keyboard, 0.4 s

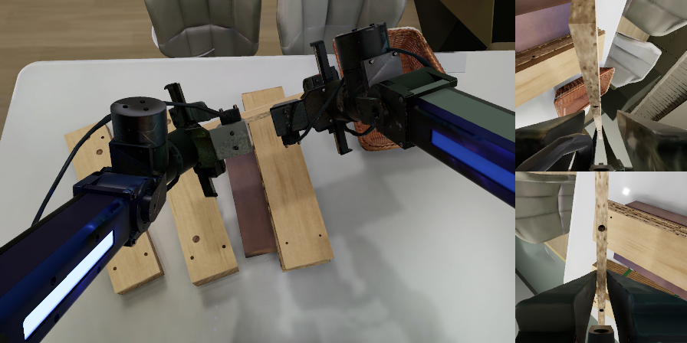R 84 537 360, -36 77 52, 28 62 -73, 8. L -56 528 303, 49 54 68, -26 -65 71, 35. Camera 800, 0 92 39, 100 0 0

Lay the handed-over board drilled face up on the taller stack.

R> x8 L> d5 f7 w9 x1
